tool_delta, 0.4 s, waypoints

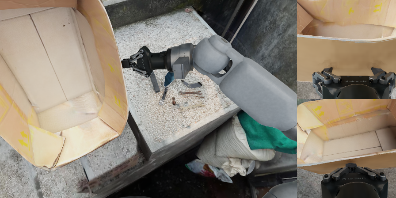R -67 499 390, -90 40 18, -25 -81 53, 0. L -408 535 275, 46 20 86, 15 94 -30, 102. Camera 1103, 7 88 47, 100 -7 0

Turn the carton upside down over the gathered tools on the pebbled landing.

R524499506501505498500 L525497507501505505499
